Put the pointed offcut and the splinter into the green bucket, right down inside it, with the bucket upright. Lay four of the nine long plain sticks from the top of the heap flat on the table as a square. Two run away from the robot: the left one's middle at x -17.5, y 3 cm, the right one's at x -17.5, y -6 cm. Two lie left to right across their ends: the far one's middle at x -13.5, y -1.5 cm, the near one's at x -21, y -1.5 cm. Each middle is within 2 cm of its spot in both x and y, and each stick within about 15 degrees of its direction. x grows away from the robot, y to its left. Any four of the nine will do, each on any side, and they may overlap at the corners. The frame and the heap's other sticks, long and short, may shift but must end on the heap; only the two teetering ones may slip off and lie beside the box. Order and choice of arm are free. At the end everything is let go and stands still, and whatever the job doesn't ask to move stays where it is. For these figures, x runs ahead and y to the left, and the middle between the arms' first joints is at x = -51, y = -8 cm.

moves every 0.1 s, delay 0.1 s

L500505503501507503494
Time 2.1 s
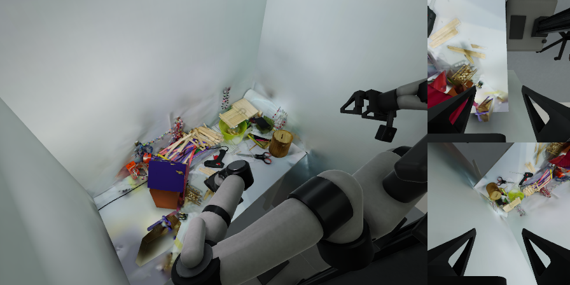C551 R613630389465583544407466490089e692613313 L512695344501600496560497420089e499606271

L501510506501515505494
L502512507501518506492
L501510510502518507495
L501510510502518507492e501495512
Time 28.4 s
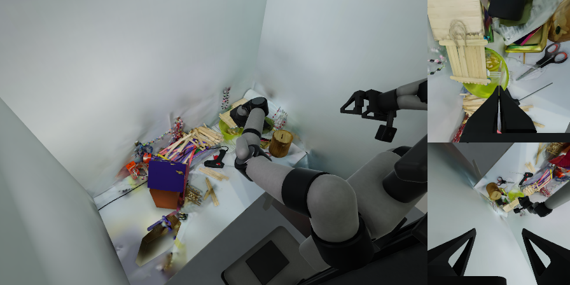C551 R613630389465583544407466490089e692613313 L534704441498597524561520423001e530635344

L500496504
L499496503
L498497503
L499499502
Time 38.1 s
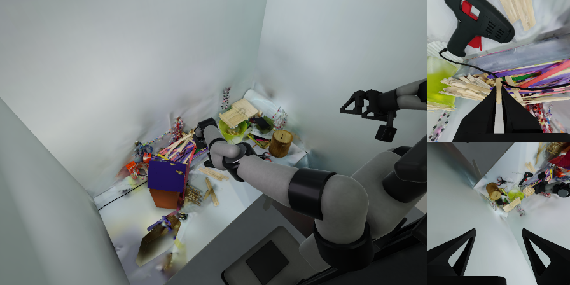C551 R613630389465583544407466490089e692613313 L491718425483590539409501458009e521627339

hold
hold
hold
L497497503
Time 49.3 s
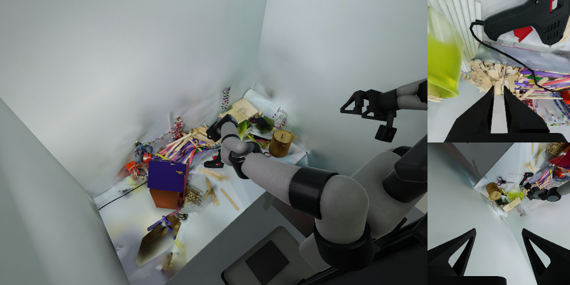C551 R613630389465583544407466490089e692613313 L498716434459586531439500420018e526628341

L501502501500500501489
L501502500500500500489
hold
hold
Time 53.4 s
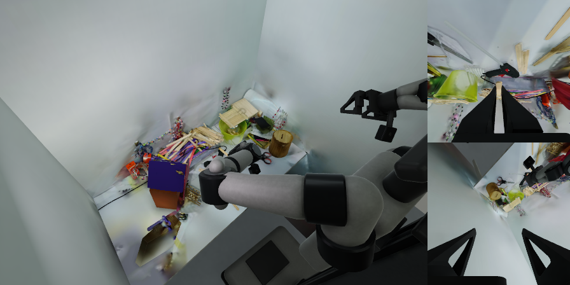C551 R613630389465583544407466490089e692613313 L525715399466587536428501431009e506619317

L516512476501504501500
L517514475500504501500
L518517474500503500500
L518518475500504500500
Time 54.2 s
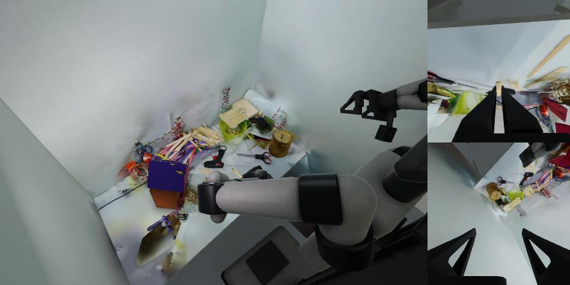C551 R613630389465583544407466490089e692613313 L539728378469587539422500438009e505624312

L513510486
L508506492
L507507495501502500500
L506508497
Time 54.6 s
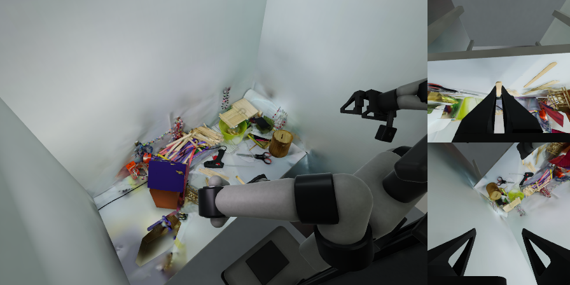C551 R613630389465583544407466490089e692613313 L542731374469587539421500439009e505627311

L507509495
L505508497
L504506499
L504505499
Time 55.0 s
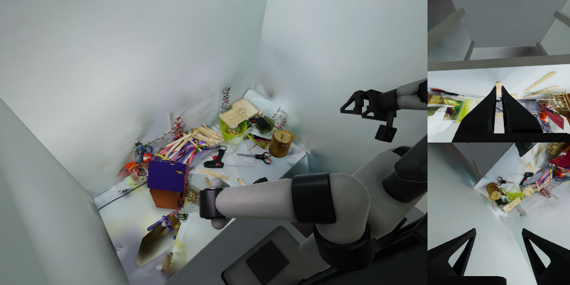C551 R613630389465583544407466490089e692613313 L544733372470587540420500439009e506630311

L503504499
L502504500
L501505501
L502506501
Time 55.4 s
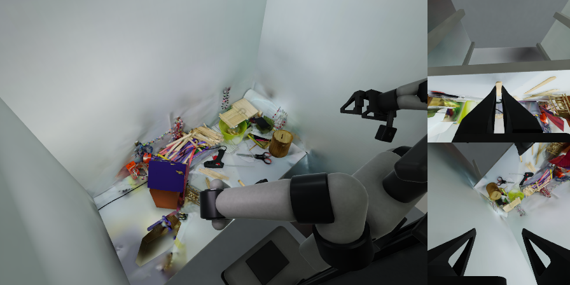C551 R613630389465583544407466490089e692613313 L544735371470587540420500439009e506631311

L502504501e499507495
L503502502501502500510e499506495
L501502500500501500510
L499501501500501500507
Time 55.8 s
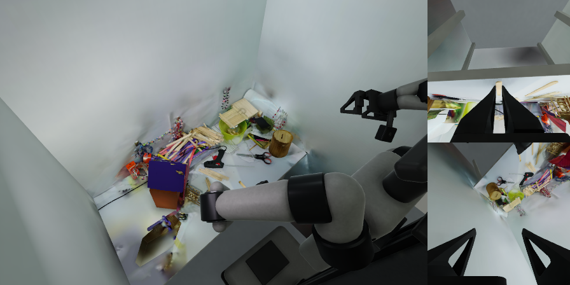C551 R613630389465583544407466490089e692613313 L545737370470586540419500441014e506633311

hold
hold
hold
hold
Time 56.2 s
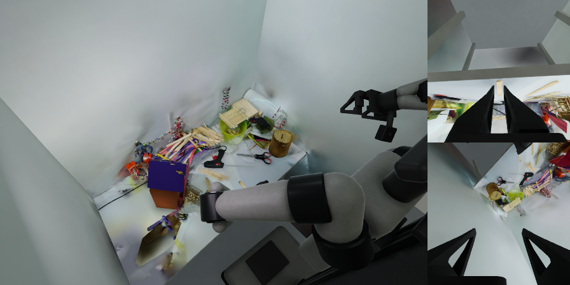C551 R613630389465583544407466490089e692613313 L545737370470587540419500441018e506633310

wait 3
L494482506500496498500
L489463513499492496500
L483463524500491496500
L477475529500493498500
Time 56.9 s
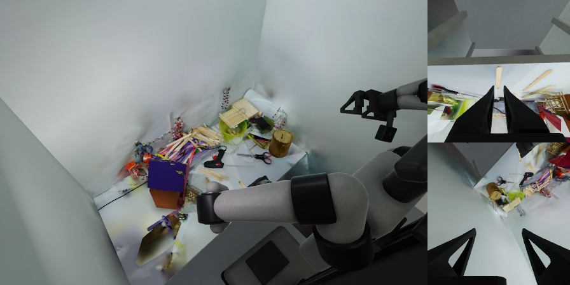C551 R613630389465583544407466490089e692613313 L543729374472588538423503436018e504629309

L478487522499494498500
L480487523499494497500
L480484528500494496500
L479483529500494497500
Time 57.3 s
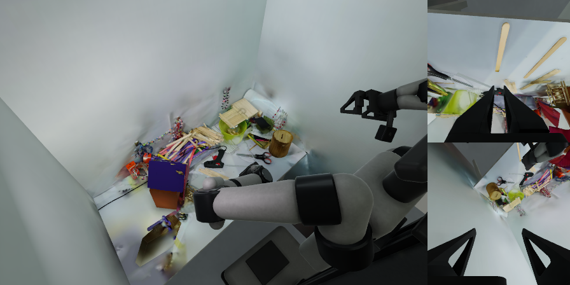C551 R613630389465583544407466490089e692613313 L534723383471590533430504429018e503624309

L480485526500494497500
L481485527500494497500
L482485528500495497500
L484484529500495497500
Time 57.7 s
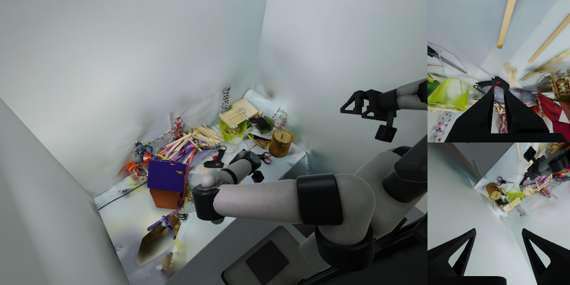C551 R613630389465583544407466490089e692613313 L523717394472592528438505422018e503622311

L484484529500494496500
L485484528500495496500
L483485528500495497500
L483487528499494497500
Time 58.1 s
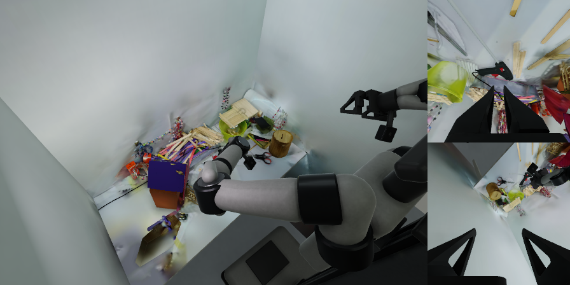C551 R613630389465583544407466490089e692613313 L516712404474593526444508417018e504621315

L485487528499494497500
L486490528500495496500
L487493528500495496500
L488496525499495496500
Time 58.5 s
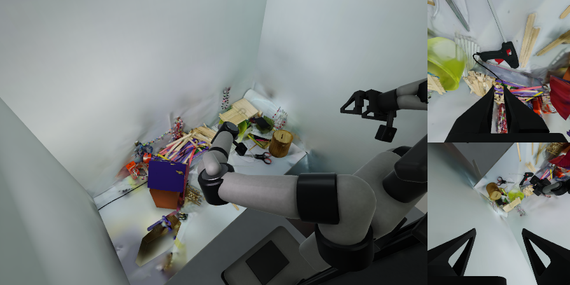C551 R613630389465583544407466490089e692613313 L506707415474594523452509413018e507622321

L497498518499497497500
L501502515
L500506513500499498500
L498506513
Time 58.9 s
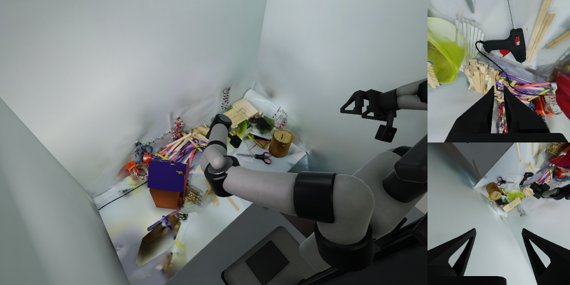C551 R613630389465583544407466490089e692613313 L501708421476595521457509410018e510624327

L500504511
L503502511
L504501511501500499500
L503500510
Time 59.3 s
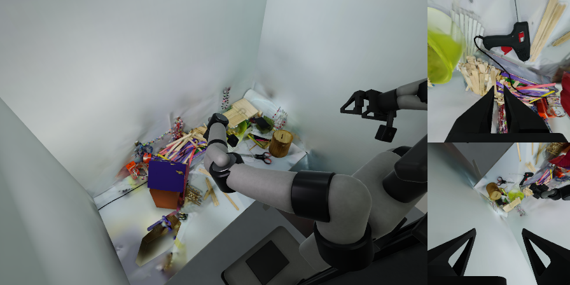C551 R613630389465583544407466490089e692613313 L499710423476595520459508409018e513626331

L503500509
L503501508
L503501508
L504500508
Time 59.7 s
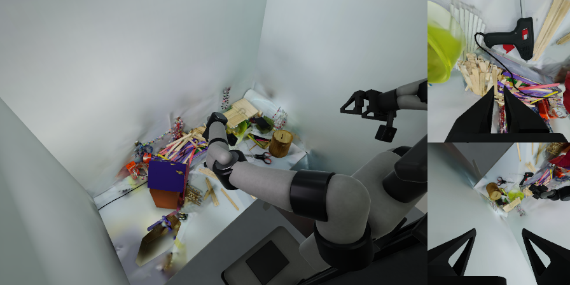C551 R613630389465583544407466490089e692613313 L498711425476595519459508409018e515627333

L504498507
L505498506
L504498505
L504498505
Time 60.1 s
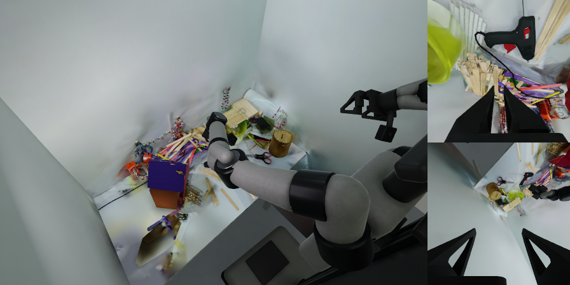C551 R613630389465583544407466490089e692613313 L498711425476595519459508409018e516627334

L504497505
L504498503
L502498502
hold
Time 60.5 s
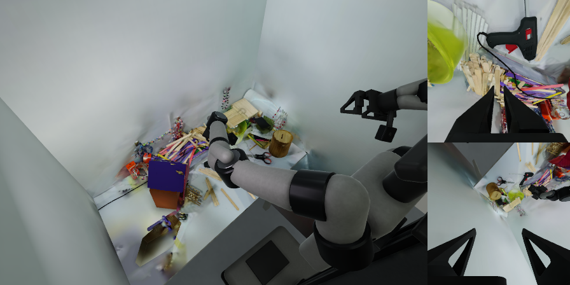C551 R613630389465583544407466490089e692613313 L498711426477595520459509409018e517627335

L501504502
L502509502
L503511501500501499500
L503511500
L501506500
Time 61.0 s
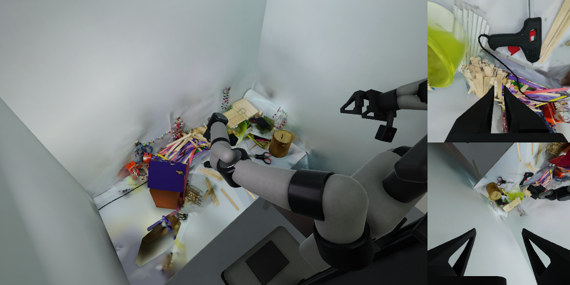C551 R613630389465583544407466490089e692613313 L499714427477595521458510410018e518628336

L501505500
L501505501
L501506500
L501505499
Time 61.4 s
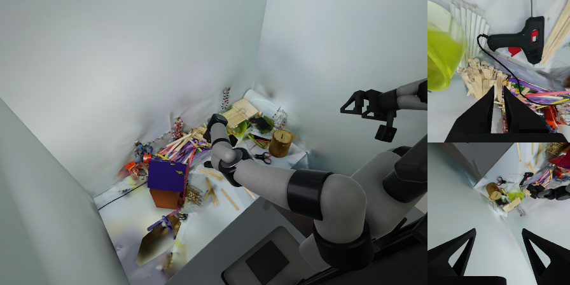C551 R613630389465583544407466490089e692613313 L499716427477595521458510410018e519629337

L501505500
L500505499
L501503499500501500490
L501502500500501500490
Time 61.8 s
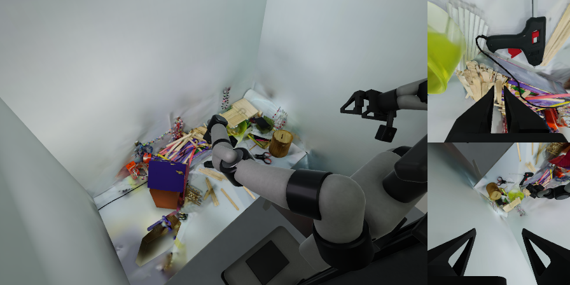C551 R613630389465583544407466490089e692613313 L499717427477595521458510410012e520630337

hold
hold
hold
hold
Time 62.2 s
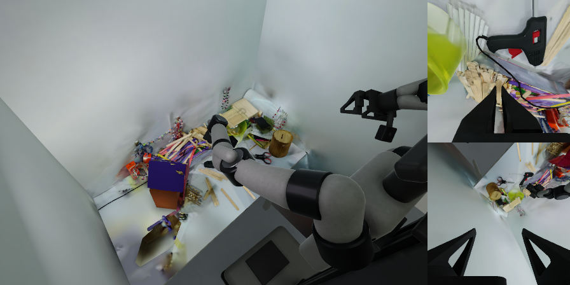C551 R613630389465583544407466490089e692613313 L499717428477595521457510410009e520630337

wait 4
L505501497
L509500495
L511500494
L507500492
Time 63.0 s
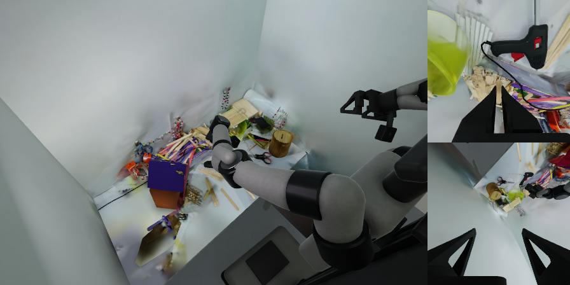C551 R613630389465583544407466490089e692613313 L502717428478595523457512411009e518630336

L506496491
L505492492
L502483493
L498475494
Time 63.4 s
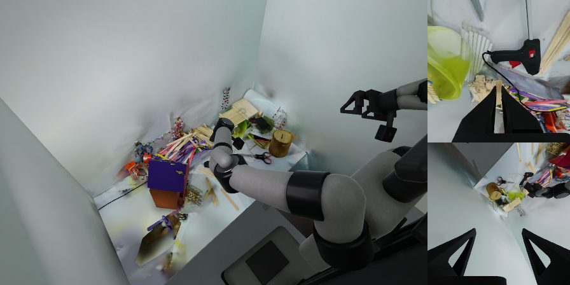C551 R613630389465583544407466490089e692613313 L507716425479595522457511411009e515630332

L496481496
L495492497
L497499497
L498500496
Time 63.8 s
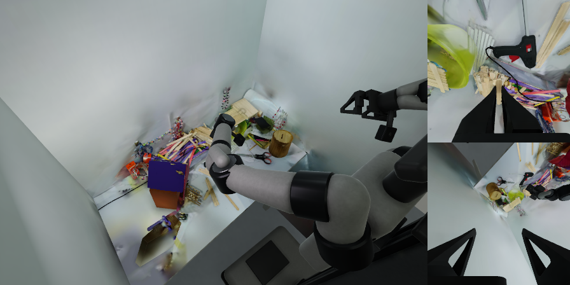C551 R613630389465583544407466490089e692613313 L507710425478595523456512411009e513627330

L498500497
L497500498
hold
hold
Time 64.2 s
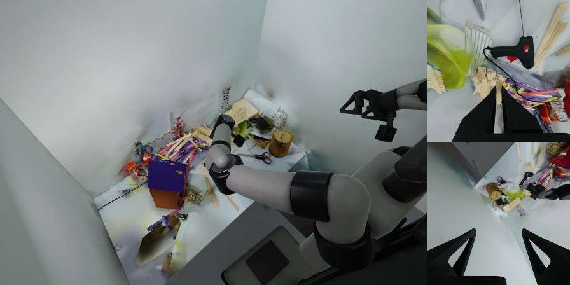C551 R613630389465583544407466490089e692613313 L506710424478595522457511410009e512627329

L507496489499492500500
L514493478498485500500
L519496474498484500500
L515501474499483501500
L515505472498482501500
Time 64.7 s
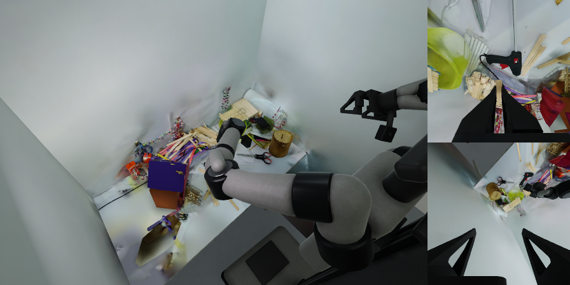C551 R613630389465583544407466490089e692613313 L512709416474595515476508403009e510626325

L518506473498482500500
L519508474498483500500
L519510474498483499500
L518513475498483499500
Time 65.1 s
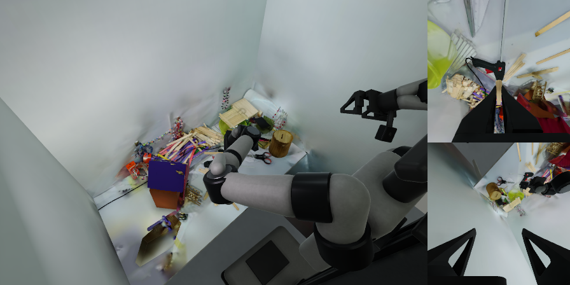C551 R613630389465583544407466490089e692613313 L518711405470595504503506400009e509628323

L519515478498483500500
L521519480498484500500
L521520483499484499500
L518522484499484500500
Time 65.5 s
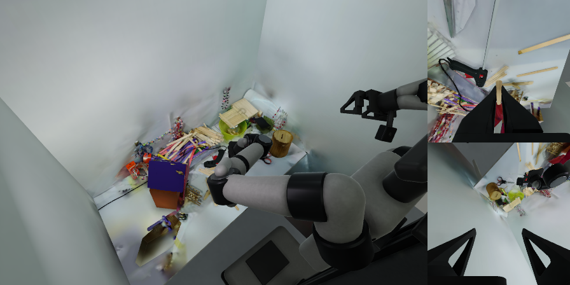C551 R613630389465583544407466490089e692613313 L524718395470595493529502404009e512633325

L514525485499483500500
L511516492499491500500
L510513495500493500500e510508507
L508512495500491501500
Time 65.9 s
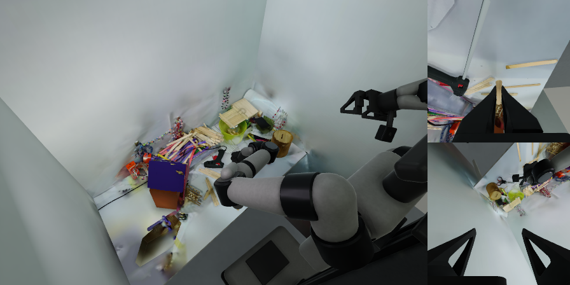C551 R613630389465583544407466490089e692613313 L528726388473595484548499412009e516640327

L508514494500490501500
L508510497500494500500
L506509498
L504508500501499500500
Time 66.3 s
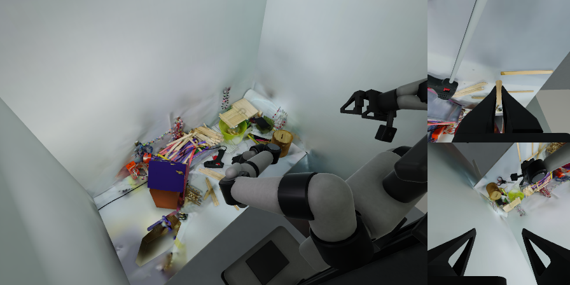C551 R613630389465583544407466490089e692613313 L530731385474595480557499418009e519643329

L504509500
L503507501502499500500
L503505502
L502504502501499501500
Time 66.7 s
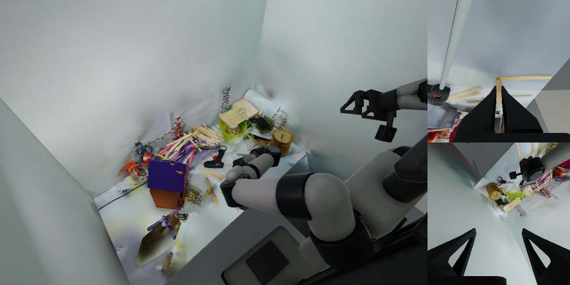C551 R613630389465583544407466490089e692613313 L532734383475595479558498419009e520645328

L500502503
L501502505
L502503504
L501504504
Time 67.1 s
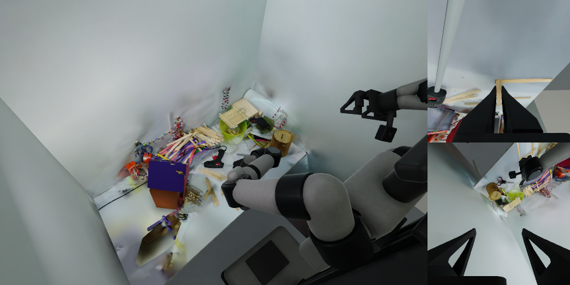C551 R613630389465583544407466490089e692613313 L532736382475594478560497420009e521647328

L499502505502501501510
L500500506502501501510
L500499507502501501507
L500499507
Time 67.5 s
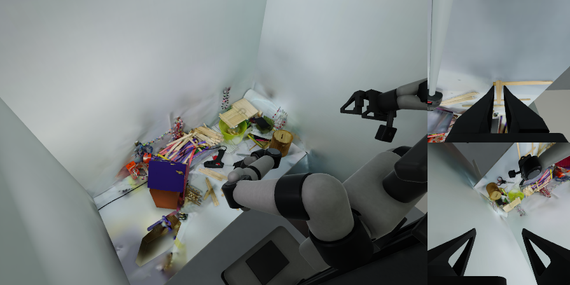C551 R613630389465583544407466490089e692613313 L532737382475594478560497420018e521647328

L500499506
L500498506
L500499504
L500499503
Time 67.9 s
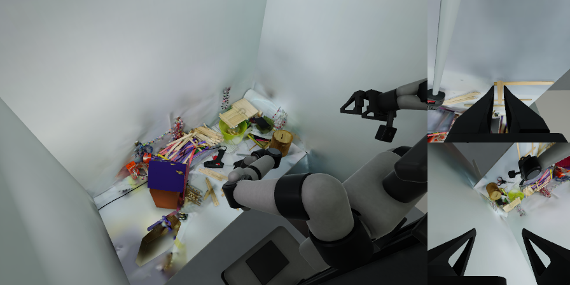C551 R613630389465583544407466490089e692613313 L532736383474594479559498420018e522647328

L500499502
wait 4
L497486504501508500500
L495472507500516501500
L486467512500519503500
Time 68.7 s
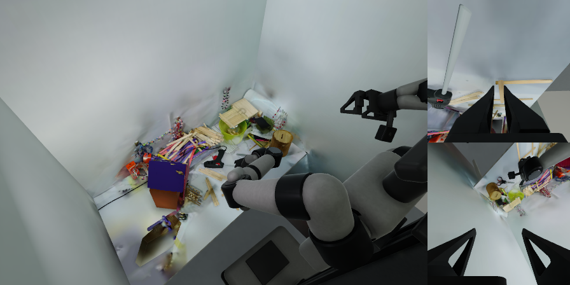C551 R613630389465583544407466490089e692613313 L533733386474595483553500415018e520645328

L481474513499518503500
L478479515498518503500
L478480518498518503500
L477480520499518503500
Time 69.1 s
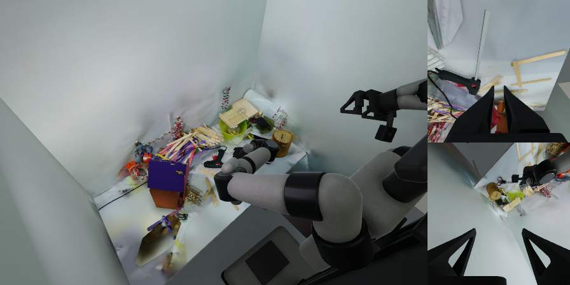C551 R613630389465583544407466490089e692613313 L528723394467594492527501404018e515635328

L476481521499517503500
L475478524500517503500
L474478524500517503500
L474480523500517503500
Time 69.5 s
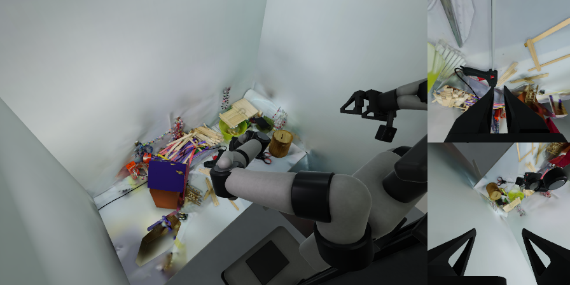C551 R613630389465583544407466490089e692613313 L521715403465594501499500400018e512627327

L474481524500517503500
L475484525500517502500
L475486526500517502500
L476491524500516503500
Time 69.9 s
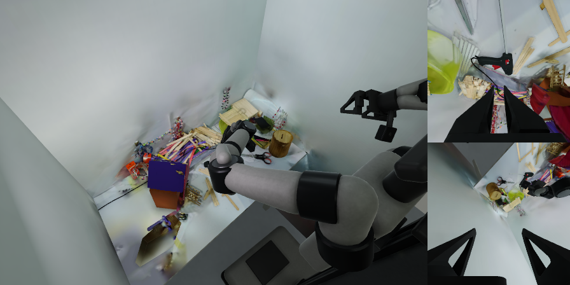C551 R613630389465583544407466490089e692613313 L510709414464593511470500405018e512622328

L483494523501514502500
L489495519501512501500
L491500514500508501500
L492504511500504501500
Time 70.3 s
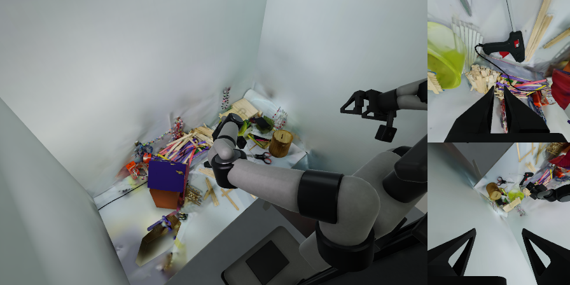C551 R613630389465583544407466490089e692613313 L505707421465592518455500411018e514621331

L495506509
L499507506500502500500
L498506504
L497504503500502500500
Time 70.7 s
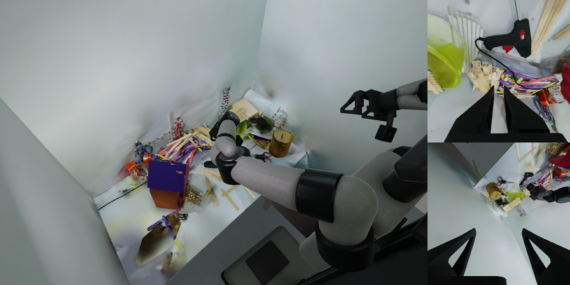C551 R613630389465583544407466490089e692613313 L503709425464591520451500413018e516622334

L497504503
L498504503
L499504503499501500500
L499504503
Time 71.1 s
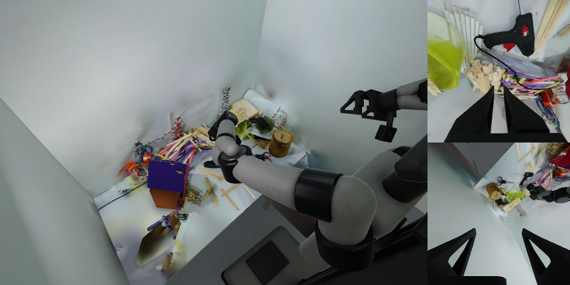C551 R613630389465583544407466490089e692613313 L501710426465591520449500414018e518623336

L499502502
hold
hold
hold
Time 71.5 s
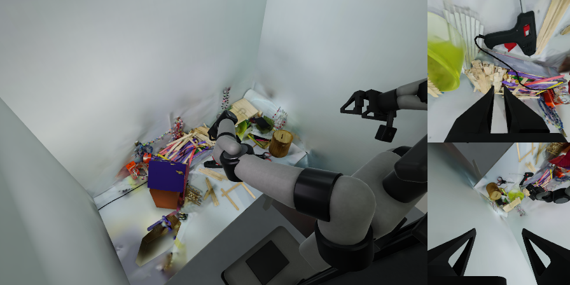C551 R613630389465583544407466490089e692613313 L501711427465591520449499414018e519624337

hold
L501507500501502500500
L502511501501503499500
L503513500
L503510501501501499500
L503505502
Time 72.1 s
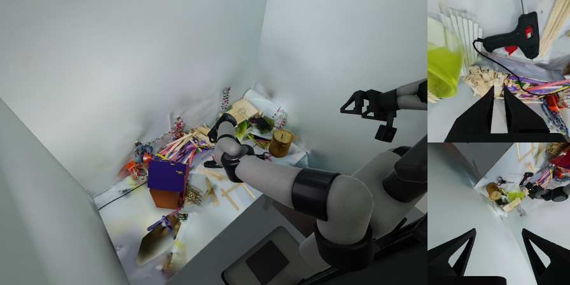C551 R613630389465583544407466490089e692613313 L502714427466592522447501415018e520626337

L501504501
L499504501
L500505501
L501505500
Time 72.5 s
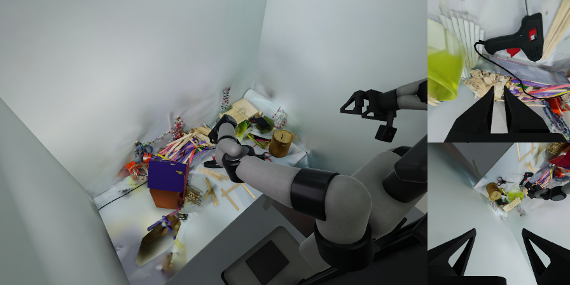C551 R613630389465583544407466490089e692613313 L502716428467591523447502415018e521627338

L501504500
L501505500
L502506499
L502506498500501500489
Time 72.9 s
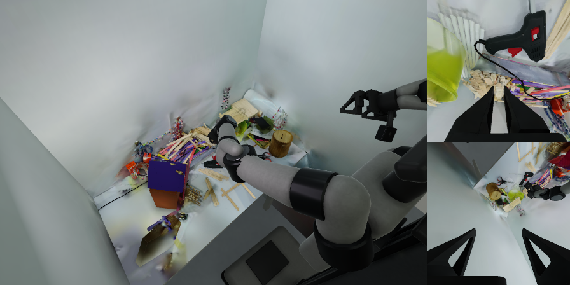C551 R613630389465583544407466490089e692613313 L502717428466591523447502416018e522627338

L502506498500501500489
L501505497
L500503497
L500502498
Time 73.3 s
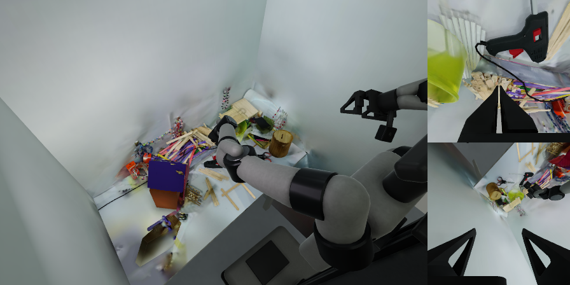C551 R613630389465583544407466490089e692613313 L502717429467591524446503416003e522628338

L500502498
L500502498
L500502498
L500502499
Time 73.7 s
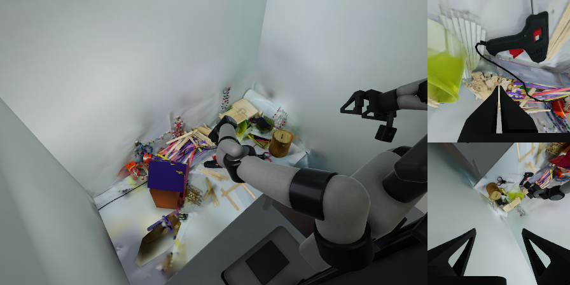C551 R613630389465583544407466490089e692613313 L502717429467591524446503416003e522628338

L500501499
L501501499
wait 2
L500500499
L500499499
L500498499
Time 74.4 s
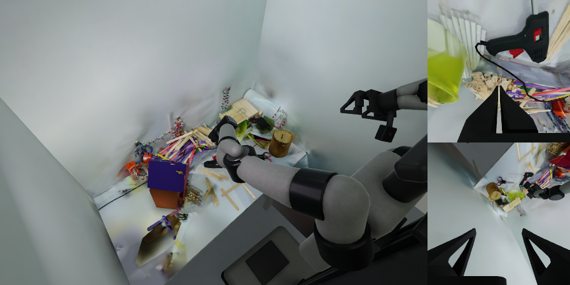C551 R613630389465583544407466490089e692613313 L502717429467591525446503416003e522628338

L500497500
L499496501
L499495501
L499495501
